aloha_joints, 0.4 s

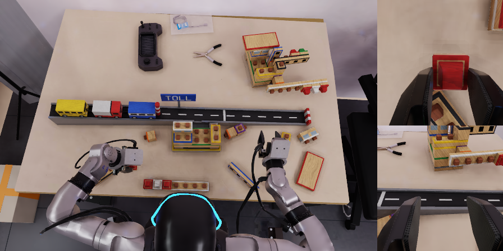R joints -5 -84 13 -24 83 -2 -26, 341 -246 145, 96 3 -26, 3 -100 -1, 43. L joints -43 83 -40 -12 -19 25 -66, 236 202 48, 2 -32 -95, -100 -7 1, 31. Camera 49 -6 985, 34 2 -94, 6 -100 0
[-0.747, 1.450, -0.696, -0.207, -0.338, 0.428, -1.160, 0.38, -0.093, -1.457, 0.232, -0.425, 1.453, -0.036, -0.457, 0.52]

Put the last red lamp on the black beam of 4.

[-0.470, 1.736, -0.569, -0.184, -0.679, 0.375, -0.949, 0.00, -0.093, -1.457, 0.232, -0.425, 1.453, -0.036, -0.457, 0.53]
